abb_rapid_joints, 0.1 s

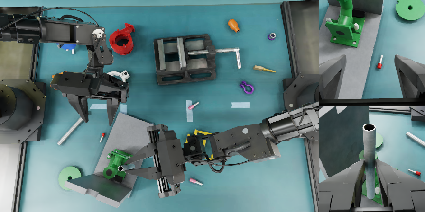R joints 19 17 23 20 -21 -14, -165 81 159, -18 93 -32, 98 18 -2, 11. L joints 19 7 28 -43 85 132, -50 168 132, -76 11 -64, 14 99 1, 57. Camera -142 2 673, 23 2 -97, -1 -100 -2
T_ROB_R: MoveAbsJ [19.1,17.1,22.8,19.8,-20.9,-14.3], vmax, fine, tool0;
T_ROB_R: g_MoveTo 11.5;
T_ROB_L: MoveAbsJ [19.2,7.0,28.2,-42.8,84.9,132.1], vmax, fine, tool0;
T_ROB_L: g_MoveTo 57.0;

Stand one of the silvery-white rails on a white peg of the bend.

T_ROB_R: MoveAbsJ [18.6,18.1,21.1,19.8,-23.3,-14.7], vmax, fine, tool0;
T_ROB_R: g_MoveTo 0.0;
T_ROB_L: g_MoveTo 58.0;
